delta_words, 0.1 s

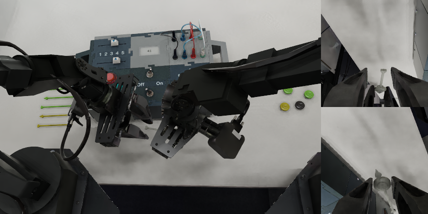R -15 591 226, -12 99 6, -54 -1 -84, 23. L -82 593 239, 47 87 -13, 24 1 97, 31. Camera 706, -8 90 44, 100 8 0

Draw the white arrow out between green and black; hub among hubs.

R right 0 tipaway 0 close 3 L right 18 tipaway 1 cw 1 close 6
